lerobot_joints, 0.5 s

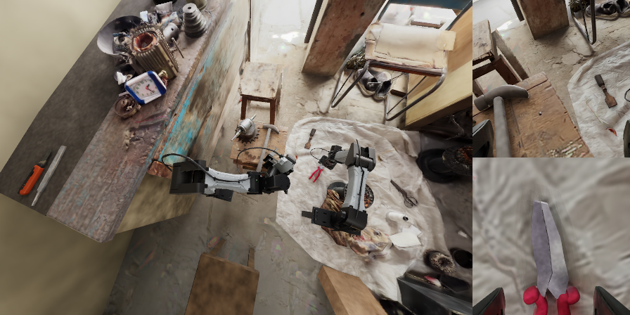R joints -9 186 106 -2 6 15, 407 -393 -380, 11 -12 -99, -42 -90 6, 56. L joints -76 85 38 16 -55 -12, 218 1 150, 91 -28 -31, -36 -90 -24, 79. Camera -15 85 804, 26 18 -95, 24 -96 -12
{"right_j1.pos": -9.1, "right_j2.pos": 186.0, "right_j3.pos": 105.7, "right_j4.pos": -2.0, "right_j5.pos": 5.8, "right_j6.pos": 15.4, "right_grip.pos": 57, "left_j1.pos": -75.8, "left_j2.pos": 85.2, "left_j3.pos": 37.5, "left_j4.pos": 15.6, "left_j5.pos": -54.5, "left_j6.pos": -12.1, "left_grip.pos": 81}

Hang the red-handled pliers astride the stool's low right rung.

{"right_j1.pos": -9.4, "right_j2.pos": 186.9, "right_j3.pos": 106.4, "right_j4.pos": -2.5, "right_j5.pos": 6.4, "right_j6.pos": 16.2, "right_grip.pos": 56, "left_j1.pos": -75.8, "left_j2.pos": 85.2, "left_j3.pos": 37.5, "left_j4.pos": 15.6, "left_j5.pos": -54.5, "left_j6.pos": -12.1, "left_grip.pos": 79}
